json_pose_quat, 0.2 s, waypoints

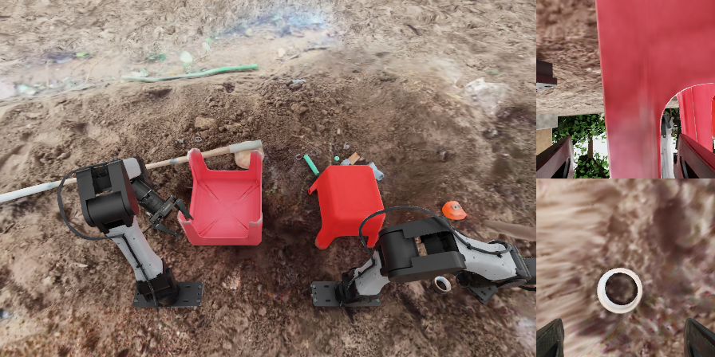R 27 -578 474, 17 -20 -96, -78 -63 0, 74. L 187 235 480, -43 -72 -55, 84 -54 5, 65. Camera -170 -36 1296, 55 0 -84, 0 -100 0
{"right": {"position": [0.027, -0.578, 0.474], "rotation": [0.056, 0.894, -0.427, 0.121], "gripper": 0.074}, "left": {"position": [0.187, 0.235, 0.480], "rotation": [0.247, 0.780, 0.410, -0.403], "gripper": 0.065}}

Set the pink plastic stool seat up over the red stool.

{"right": {"rotation": [0.055, 0.894, -0.428, 0.121]}, "left": {"position": [0.178, 0.220, 0.474], "rotation": [0.245, 0.774, 0.387, -0.438], "gripper": 0.064}}
